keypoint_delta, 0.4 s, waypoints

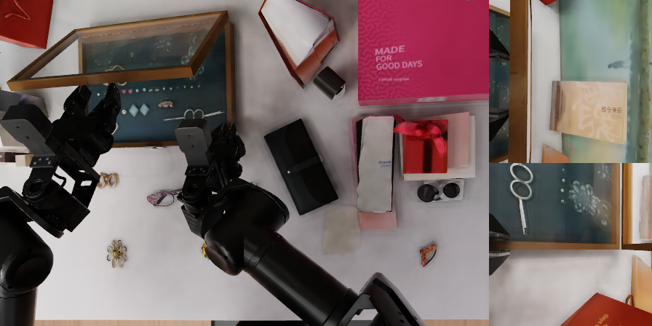R -267 835 50, -2 77 64, 100 0 3, 10. L -443 658 111, -2 54 84, 100 0 3, 49. Camera 876, -27 96 -2, 96 27 0

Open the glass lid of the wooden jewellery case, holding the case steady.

R500500498509501500489501499 L498457593504498501495498501
